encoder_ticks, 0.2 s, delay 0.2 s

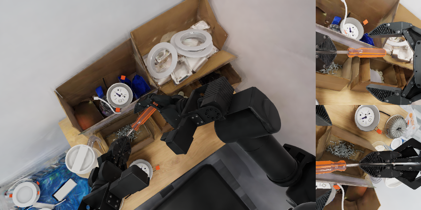R joints 6 -8 10 -133 56 4 89, 378 -38 164, 33 56 -76, 85 18 50, 108. L joints -12 54 -45 -148 -3 52 -21, 373 38 164, 53 -59 -60, -83 -23 -51, 6. Camera 236 30 816, 24 -20 -95, -60 -80 1
2111,1954,2165,535,2682,2095,3066,108,1906,2661,1536,367,2009,2645,1805,6

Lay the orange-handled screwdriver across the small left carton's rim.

2060,1954,2180,545,2728,2104,3123,107,1906,2661,1536,367,2009,2645,1805,0
